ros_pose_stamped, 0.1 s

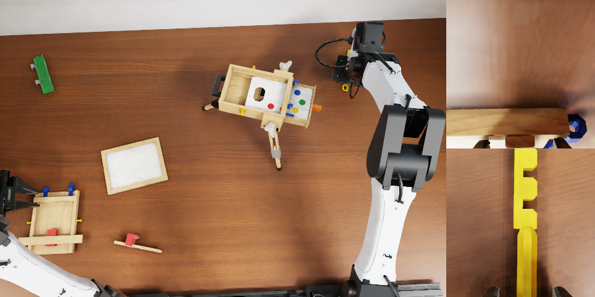R 581 -340 16, 48 -14 -87, -27 -96 1, 26. L 261 473 28, 5 -58 -81, 100 5 3, 30. Camera 27 32 896, 37 -2 -93, -5 -100 0
right_pose: {position: {x: 0.5814, y: -0.3404, z: 0.0158}, orientation: {x: 0.957, y: -0.133, z: 0.254, w: 0.038}}
right_gripper: {position: 0.0260}
left_pose: {position: {x: 0.2608, y: 0.4730, z: 0.0275}, orientation: {x: 0.658, y: 0.688, z: -0.201, w: 0.231}}
left_gripper: {position: 0.0301}

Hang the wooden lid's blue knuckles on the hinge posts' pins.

right_pose: {position: {x: 0.5812, y: -0.3406, z: 0.0156}, orientation: {x: 0.957, y: -0.133, z: 0.254, w: 0.038}}
right_gripper: {position: 0.0263}
left_pose: {position: {x: 0.2601, y: 0.4726, z: 0.0299}, orientation: {x: 0.658, y: 0.688, z: -0.202, w: 0.230}}
left_gripper: {position: 0.0256}
